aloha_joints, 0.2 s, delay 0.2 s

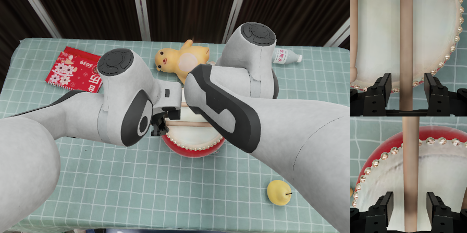R joints 14 17 1 -119 11 137 47, 566 -85 154, -2 14 -99, -100 -7 1, 37. L joints 23 9 -42 -136 -13 147 33, 488 49 161, 2 -24 -97, -100 -7 0, 37. Camera 247 1 847, 36 3 -93, 9 -100 1
[0.405, 0.154, -0.729, -2.369, -0.225, 2.561, 0.581, 0.44, 0.240, 0.300, 0.011, -2.078, 0.194, 2.390, 0.824, 0.44]

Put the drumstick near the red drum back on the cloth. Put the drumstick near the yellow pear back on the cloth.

[0.405, 0.154, -0.729, -2.369, -0.225, 2.562, 0.581, 0.00, 0.240, 0.296, 0.011, -2.079, 0.194, 2.387, 0.824, 0.00]
